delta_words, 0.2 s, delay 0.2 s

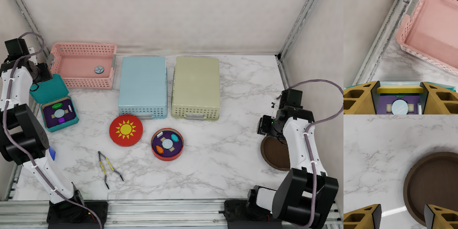R 370 842 430, 9 94 32, 97 0 -26, 46. L -497 788 636, -23 80 55, 92 -1 40, 40. Camera 969, 1 86 51, 100 -1 0

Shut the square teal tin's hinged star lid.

R right 0 tipaway 0 close 1 L right 21 up 3 near 46 tipaway 0 close 1
